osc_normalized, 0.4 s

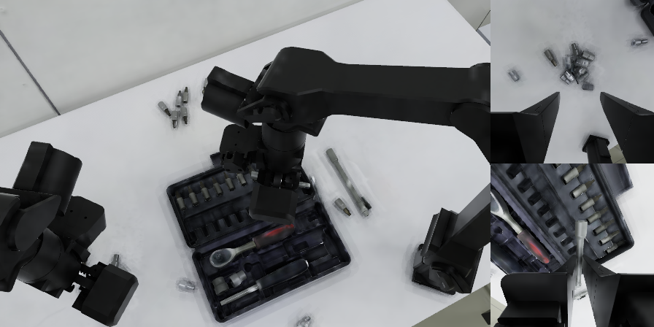R 219 -141 76, -3 -2 -100, 81 -59 -1, 5. L 190 182 101, -1 1 -100, -76 -65 0, 50. Camera -5 26 703, 39 -18 -90, -43 -90 0

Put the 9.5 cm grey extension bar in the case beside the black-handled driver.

[-0.462, 0.241, -0.082, 0.007, 0.005, 0.756, 1.00, 0.000, 0.000, 0.000, 0.000, 0.000, 0.000, -0.15]
